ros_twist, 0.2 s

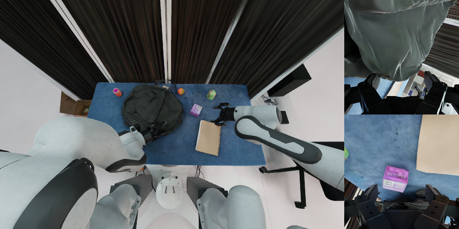R 492 -253 103, 28 59 -76, -96 25 -16, 77. L 397 50 84, 56 -73 -39, 47 -12 88, 73. Camera 187 1 848, 36 0 -93, 4 -100 1

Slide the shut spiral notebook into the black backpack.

right_twist: {linear: {x: -0.105, y: -0.094, z: 0.038}, angular: {x: -0.14, y: -0.38, z: 0.55}}
right_gripper: {position: 0.069}
left_twist: {linear: {x: -0.006, y: 0.033, z: 0.039}, angular: {x: -0.46, y: -0.32, z: 0.38}}
left_gripper: {position: 0.064}
